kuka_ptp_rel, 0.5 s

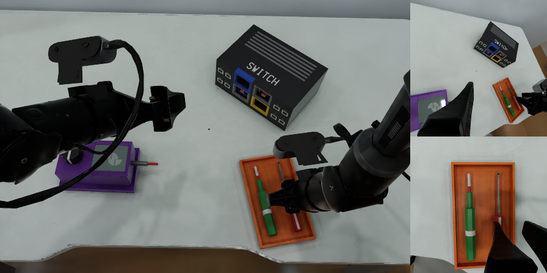R joints 33 123 -28 20 -19 4, 238 -176 53, 31 5 -95, 15 -99 0, 35. L joints -36 91 -29 2 -20 -33, 303 77 253, 60 -50 -63, -25 -86 44, 100. Camera 1 0 707, 48 -1 -88, 0 -100 1

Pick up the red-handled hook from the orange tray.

R: PTP_REL {A1 0.06, A2 -0.11, A3 0.01, A4 0.08, A5 0.04, A6 -0.08}
R: GRIP(34.4)
L: PTP_REL {A1 -0.18, A2 -0.12, A3 0.01, A4 -0.39, A5 -0.06, A6 0.40}
